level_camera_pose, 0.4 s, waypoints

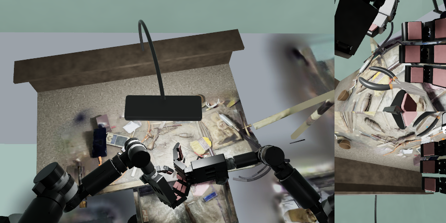R 100 1232 377, -42 91 -2, -85 -39 37, 62, tips -26 91 162, -22 155 181, -26 177 156, -24 196 129. L 38 1333 322, 3 94 33, -90 -12 43, 14, tips -22 -100 155, -34 -123 142, -40 -130 108, -40 -150 84. Camera 1452, 0 90 43, 100 1 0
R525808344458591498415461537062t500500500i500500500m500500500r500500500 L510833330503594533410488543014t500500500i500500500m500500500r500500500

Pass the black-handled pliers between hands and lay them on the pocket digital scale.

R528807344458591498415461537061 L504831330503594533410488542014
